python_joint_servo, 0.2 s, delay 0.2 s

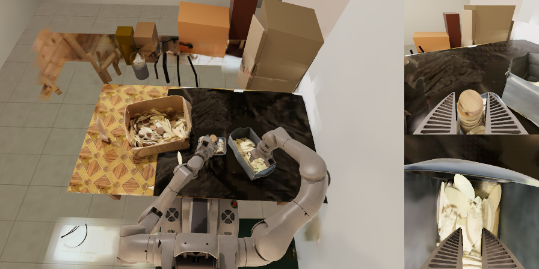R joints 43 -48 -144 -88 -76 50 -5, 511 -332 60, 9 5 -99, -50 87 0, 37. L joints 59 7 32 -112 -27 57 24, 623 -71 115, 78 -33 -53, -39 -92 0, 58. Camera 12 -12 1352, 46 1 -89, 3 -100 1
right.servo_j([0.755, -0.841, -2.510, -1.531, -1.333, 0.868, -0.092])
right.gripper.move(0.037)
left.servo_j([1.034, 0.123, 0.556, -1.948, -0.463, 0.992, 0.413])
left.gripper.move(0.058)

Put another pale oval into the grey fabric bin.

right.servo_j([0.804, -0.850, -2.511, -1.551, -1.325, 0.908, -0.095])
right.gripper.move(0.039)
left.servo_j([1.066, 0.132, 0.534, -2.037, -0.475, 1.051, 0.429])
left.gripper.move(0.060)
